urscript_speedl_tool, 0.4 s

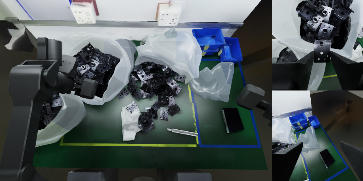R 390 460 156, 31 64 70, 91 1 -42, 86. L -221 543 226, -1 94 33, 97 8 -21, 34. Camera 761, 0 94 35, 100 0 0

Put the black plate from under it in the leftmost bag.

speedl(in_tool([0.000, 0.000, 0.000, 0.00, 0.00, 0.00]), a=5) # right
rq_move(0) # right
speedl(in_tool([-0.148, -0.277, -0.008, 0.21, -0.19, -1.42]), a=5) # left
rq_move(170) # left
